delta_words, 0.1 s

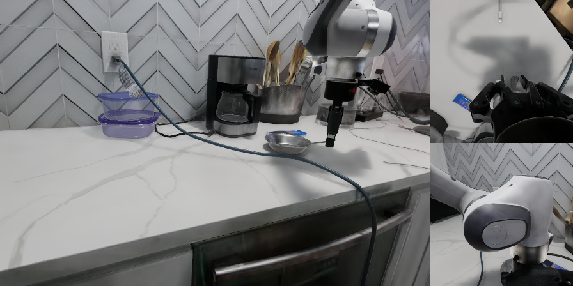R 333 205 718, 0 100 -1, -42 0 -91, 45. Camera 250, 2 31 95, 100 -6 0

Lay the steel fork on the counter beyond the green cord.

R left 1 up 2 near 4 tipaway 0
